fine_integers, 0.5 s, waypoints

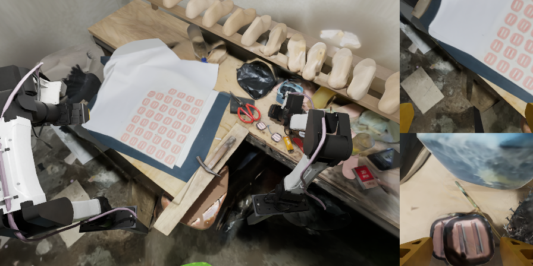R 409 -436 29, 69 -16 -71, -33 -94 -11, 56. L 275 379 307, 49 2 -87, 1 -100 -1, 94. Camera -134 -17 864, 48 -3 -87, -9 -100 -1
40916,-43580,2915,28236,-5545,11948,5590,27479,37938,30710,-30265,-113,-7851,9400

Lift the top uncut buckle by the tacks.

41891,-43822,1802,28221,-5633,12024,5628,27489,37932,30741,-30260,-110,-7872,9400
